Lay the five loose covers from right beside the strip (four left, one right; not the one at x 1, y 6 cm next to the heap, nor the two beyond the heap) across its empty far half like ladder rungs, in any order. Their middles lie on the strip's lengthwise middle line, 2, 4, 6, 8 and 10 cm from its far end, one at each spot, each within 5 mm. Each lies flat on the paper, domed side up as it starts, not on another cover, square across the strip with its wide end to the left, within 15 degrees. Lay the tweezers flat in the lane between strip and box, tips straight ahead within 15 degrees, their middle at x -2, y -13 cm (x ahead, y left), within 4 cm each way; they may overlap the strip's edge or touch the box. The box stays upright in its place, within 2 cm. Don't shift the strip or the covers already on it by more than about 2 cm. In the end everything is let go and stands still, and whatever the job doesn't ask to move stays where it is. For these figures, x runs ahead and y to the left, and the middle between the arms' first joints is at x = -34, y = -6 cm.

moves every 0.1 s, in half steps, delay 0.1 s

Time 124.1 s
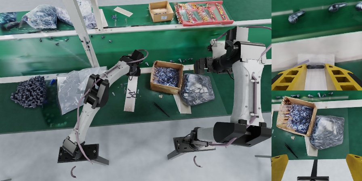C561 R583638358496590543600502504094 L495710406503590544600499495030

L500496500500502500507
L502488502
L504488502
L502488502
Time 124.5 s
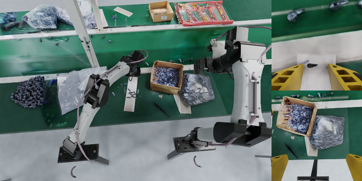C561 R583638358496590543600502504094 L495711405503590544600500495039

L502488502
L502490502
L505468505505500495500
L507450509509500493500
L509438507509506495500
L512426503510512497500
L518428484503540510500
L526438469499566522500
L534448451492596531500
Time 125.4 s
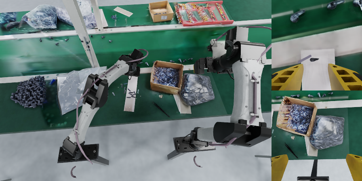C561 R583638358496590543600502504094 L493708403502591541599504486039

L545454436488618538500
L551456425486634536500
L551460423484642532500
L545462422481644526500
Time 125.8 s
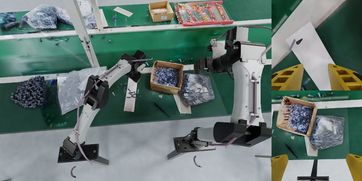C561 R583638358496590543600502504094 L495706391500596526574518435039

L541464424480646521500
L537482427480636515500
L534496429477628509500
L529510444478604505500
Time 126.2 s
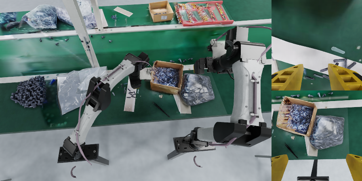C561 R583638358496590543600502504094 L497703379498599510514510401039

L527518458482582500500
L523530475488552497500
L520538481490532497500
L514538484492518497500
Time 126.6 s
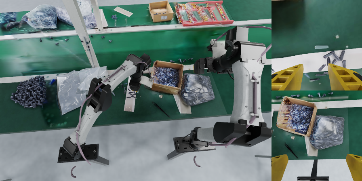C561 R583638358496590543600502504094 L499702374499600504476504403039

L512536484492510499500
L510534481490506499500
L510530483490504499500
L510530483490504499500
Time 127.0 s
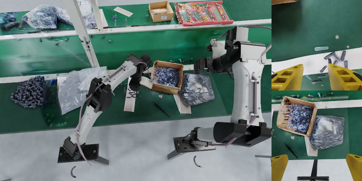C561 R583638358496590543600502504094 L500703374499600504472504404039

L510530483492502499500
L508526485492502499500
L507520489
L503512496
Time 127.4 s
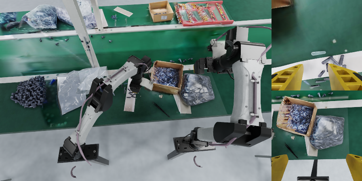C561 R583638358496590543600502504094 L501706372500600501471501404039

L502506498
hold
hold
hold
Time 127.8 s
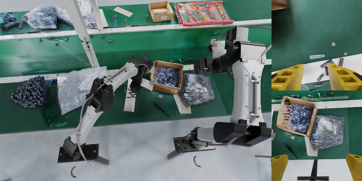C561 R583638358496590543600502504094 L501707372500600499470499404039

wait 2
L502502500
L506506497502502500500
L509514493
L509516491502504502500
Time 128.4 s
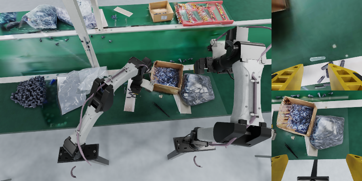C561 R583638358496590543600502504094 L502709371500600500470500405039

L507512493
L504510498
L500504502
L498500504
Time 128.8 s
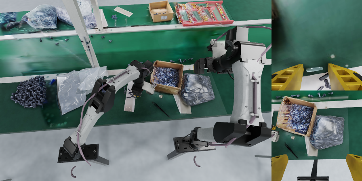C561 R583638358496590543600502504094 L503712370500600499468499405039

L497500504
L497500504
L497500504
L496500502
L496500502
L496500502
L496500502
L496500502
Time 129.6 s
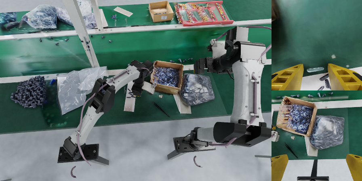C561 R583638358496590543600502504094 L503712370500600500468500405039

L496500502
L496500502
hold
L496500500
L494500503
L492500503
L490500503
L490500503
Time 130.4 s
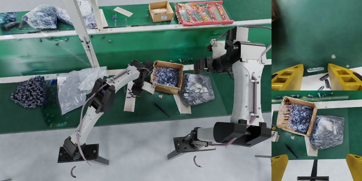C561 R583638358496590543600502504094 L503712370501600500468500405039

L490500503
L490500503
L490500503
L492500501
L494500501
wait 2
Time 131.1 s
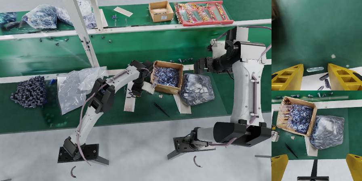C561 R583638358496590543600502504094 L503712370501600501468501405039

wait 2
L498498500500502500481
L498500500500502500481
L500498502500500500491
L500498502500500498493
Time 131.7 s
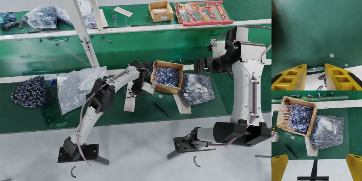C561 R583638358496590543600502504094 L503712370500600500467500405028

L500498504500500498493
L500500502500500498493
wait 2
L505470507505500495490
L509442511511498491490
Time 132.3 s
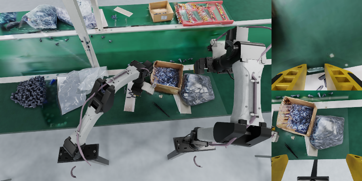C561 R583638358496590543600502504094 L503712370500600500467500406028

L510424519514492486490
L513406527518484484490
L512408549524450479490
L508422566525416477490
